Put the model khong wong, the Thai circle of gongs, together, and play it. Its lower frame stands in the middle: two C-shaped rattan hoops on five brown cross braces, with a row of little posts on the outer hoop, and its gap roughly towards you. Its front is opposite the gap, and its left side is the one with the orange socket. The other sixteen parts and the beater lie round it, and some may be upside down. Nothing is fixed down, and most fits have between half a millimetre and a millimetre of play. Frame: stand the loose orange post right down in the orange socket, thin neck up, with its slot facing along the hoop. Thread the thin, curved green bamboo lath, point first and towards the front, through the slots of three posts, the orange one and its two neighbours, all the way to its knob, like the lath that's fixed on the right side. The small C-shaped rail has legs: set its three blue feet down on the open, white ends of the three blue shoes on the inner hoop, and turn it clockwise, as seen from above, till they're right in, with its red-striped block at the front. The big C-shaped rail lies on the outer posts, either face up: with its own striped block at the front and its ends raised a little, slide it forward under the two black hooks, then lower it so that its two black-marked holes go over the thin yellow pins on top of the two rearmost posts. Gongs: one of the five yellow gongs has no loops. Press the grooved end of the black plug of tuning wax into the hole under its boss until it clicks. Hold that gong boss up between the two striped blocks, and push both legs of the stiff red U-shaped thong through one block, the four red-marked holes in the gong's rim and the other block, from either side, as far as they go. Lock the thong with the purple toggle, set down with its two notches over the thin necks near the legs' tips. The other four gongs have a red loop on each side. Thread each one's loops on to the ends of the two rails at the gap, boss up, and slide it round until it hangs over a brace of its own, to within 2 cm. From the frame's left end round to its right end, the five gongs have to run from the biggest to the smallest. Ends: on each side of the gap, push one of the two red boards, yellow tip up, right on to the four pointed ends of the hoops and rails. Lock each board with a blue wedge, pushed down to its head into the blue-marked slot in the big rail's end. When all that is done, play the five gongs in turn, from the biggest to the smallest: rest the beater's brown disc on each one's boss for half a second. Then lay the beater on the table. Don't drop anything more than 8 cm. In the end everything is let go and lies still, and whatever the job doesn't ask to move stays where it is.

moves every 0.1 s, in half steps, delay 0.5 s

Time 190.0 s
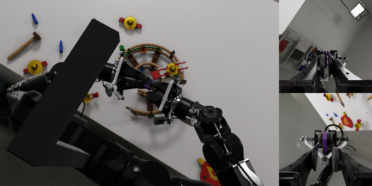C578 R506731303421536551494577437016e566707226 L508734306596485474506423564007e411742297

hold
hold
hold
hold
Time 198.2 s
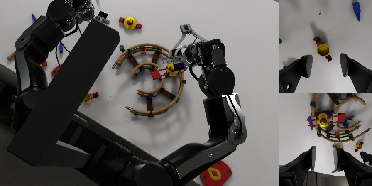C578 R529750331471587541405478479037e557713262 L455784372500600500408500540063e423723328

R458494432529526553500 L499498503
R455498431527526554500
R456498433529528553500e399546378
R453502432527526554500e381542387
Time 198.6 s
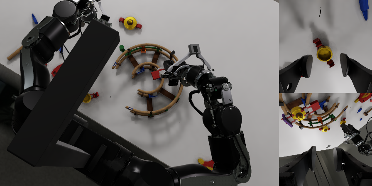C578 R522742322456560567414451487037e557722239 L456788373500600499408500540063e427724329

R451502436529528557500
R454504437528528556500
R458506439527528554500 Le497488506
R465510448521526548500 Le498488508
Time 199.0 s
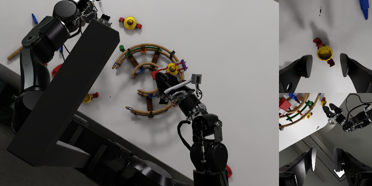C578 R514737312455523586433428485037e543732217 L456788373500600500408500540063e427723329

R468510456519522544500 L493496504
R475506466516518535500e440490477 L497498502
R480506474512514528500e472490484
R484504481507506517500
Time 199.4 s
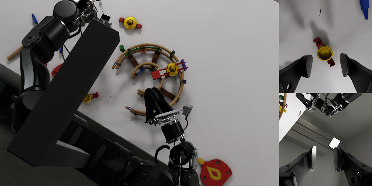C578 R505734301469485594459413472037e522737201 L457788372501600499409501540063e427723329

R488506488504504511500
R493502492
R495502499
hold
